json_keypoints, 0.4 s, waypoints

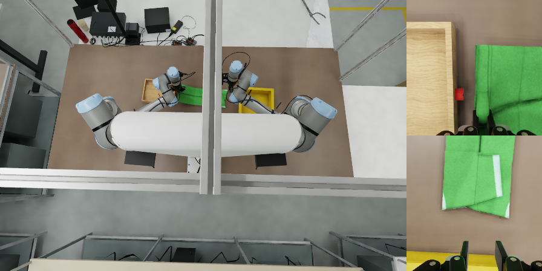R 500 -190 194, 0 0 -100, 100 -1 0, 33. L 518 224 82, 0 0 -100, -8 -100 0, 12. Camera -196 13 1655, 21 0 -98, 1 -100 0
{"right": {"points": [500.4, -190.2, 314.2, 473.3, -189.9, 194.3, 526.8, -190.7, 194.1]}, "left": {"points": [518.7, 223.6, 202.1, 517.1, 207.8, 82.1, 519.6, 239.3, 82.1]}}

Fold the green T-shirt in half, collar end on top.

{"right": {"points": [500.4, -190.3, 314.1, 473.2, -190.0, 194.3, 526.7, -190.8, 194.0]}, "left": {"points": [521.0, 228.8, 204.0, 519.9, 218.6, 84.1, 521.5, 238.6, 84.0]}}
